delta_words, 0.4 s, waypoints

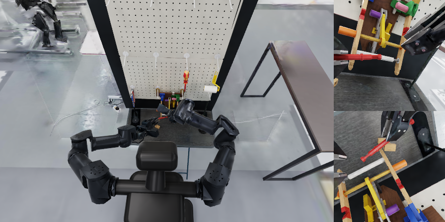R 42 1073 669, -12 84 52, 48 -41 78, 20. L -71 1134 679, 58 34 74, 16 84 -51, 10. Camera 1369, 0 83 55, 100 -1 0

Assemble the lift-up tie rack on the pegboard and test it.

R right 1 away 1 tipaway 0 close 1 L right 37 up 42 away 21 tipaway 10 cw 4 tipleft 3 close 10
